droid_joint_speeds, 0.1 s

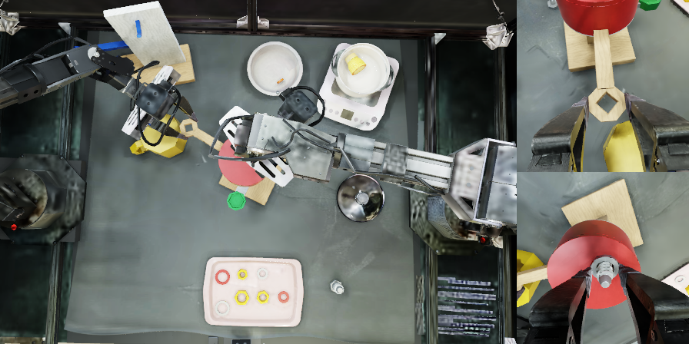R joints -12 20 -14 0 83 124, 91 -16 172, 1 1 -100, -70 -71 -2, 26. L joints 49 4 35 -61 57 116, 157 126 115, -39 -65 -65, -86 51 1, 36. Camera 3 -17 860, 9 -1 -100, 3 -100 1

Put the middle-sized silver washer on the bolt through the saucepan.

[0.01, -0.02, 0.00, 0.01, -0.01, 0.00, 0.35, 0.00, 0.00, 0.00, -0.01, 0.00, 0.00, 1.00]
